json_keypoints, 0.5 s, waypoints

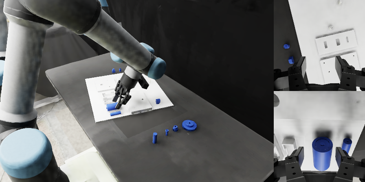R 409 -12 41, -47 15 -87, -30 -95 -1, 50. L 552 224 153, 17 -14 -98, -51 -86 3, 46. Camera 19 -702 660, 49 66 -57, 81 -59 0
{"right": {"points": [465.3, -30.2, 145.5, 419.6, 21.6, 41.3, 398.5, -45.1, 40.9]}, "left": {"points": [531.4, 240.5, 270.3, 535.3, 196.0, 154.2, 569.0, 252.4, 152.3]}}

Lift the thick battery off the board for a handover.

{"right": {"points": [464.6, -29.0, 137.3, 417.9, 20.5, 33.2, 398.2, -42.2, 33.0]}, "left": {"points": [531.4, 240.7, 270.2, 535.4, 196.2, 154.1, 569.0, 252.5, 152.2]}}
